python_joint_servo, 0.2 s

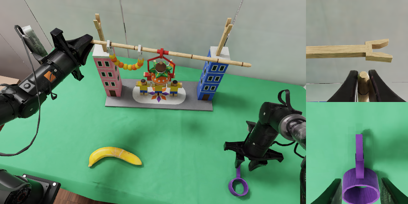R joints -2 101 -54 -2 66 0, 222 -319 64, -34 0 -94, -1 -100 1, 36. L joints -12 71 -34 13 -33 -101, 379 194 338, 94 -34 0, 0 0 100, 10. Camera 10 -66 724, 49 11 -86, 21 -98 0
right.servo_j([-0.029, 1.767, -0.941, -0.036, 1.143, 0.002])
right.gripper.move(0.036)
left.servo_j([-0.215, 1.240, -0.596, 0.233, -0.584, -1.769])
left.gripper.move(0.010)

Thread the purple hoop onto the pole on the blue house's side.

right.servo_j([-0.031, 1.771, -0.937, -0.031, 1.137, 0.000])
right.gripper.move(0.035)
left.gripper.move(0.000)
